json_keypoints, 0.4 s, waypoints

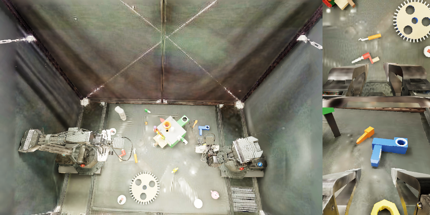R 148 -284 36, 84 10 -53, 11 -99 0, 47. L 2 254 274, 0 -29 -96, -100 0 0, 24. Camera -223 0 1250, 44 0 -90, 2 -100 1
{"right": {"points": [46.9, -295.6, 99.3, 144.4, -250.9, 36.0, 152.1, -317.3, 36.3]}, "left": {"points": [2.1, 288.9, 389.3, -20.1, 254.0, 274.5, 24.0, 254.1, 274.4]}}

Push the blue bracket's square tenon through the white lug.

{"right": {"points": [75.1, -292.2, 83.2, 172.2, -248.1, 19.2, 179.7, -313.2, 19.4]}, "left": {"points": [2.2, 288.9, 389.4, -19.9, 253.8, 274.6, 23.9, 253.9, 274.5]}}
